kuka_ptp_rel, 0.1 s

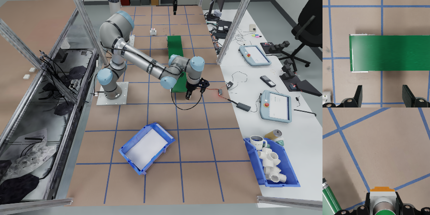R joints 63 -68 86 -109 -90 -3, 622 -537 179, 0 1 -100, -39 -92 -1, 37. L joints -88 -98 -77 -94 90 2, 557 259 363, 0 0 -100, 0 -100 0, 61. Camera 426 -1114 1013, 0 51 -86, 100 -1 -1

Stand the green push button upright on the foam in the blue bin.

R: PTP_REL {A1 -2.39, A2 -0.38, A3 0.37, A4 -0.03, A5 0.02, A6 -1.28}
R: GRIP(21.1)
L: GRIP(60.5)
